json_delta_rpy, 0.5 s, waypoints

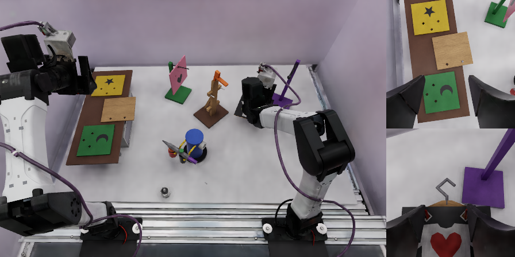R 493 -240 116, 85 -40 -33, -42 -91 4, 59. L 348 353 338, 81 -7 -58, -8 -100 1, 64. Camera -133 7 827, 54 2 -84, 1 -100 -3

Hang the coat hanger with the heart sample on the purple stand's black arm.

{"right": {"position": {"x": -119.3, "y": 6.1, "z": -25.3}, "rotation": {"roll": 2.1, "pitch": -4.1, "yaw": 8.4}, "grip": 0.22}, "left": {"position": {"x": 0.0, "y": 0.0, "z": -0.1}, "rotation": {"roll": -0.1, "pitch": 0.0, "yaw": 0.0}, "grip": 0.73}}
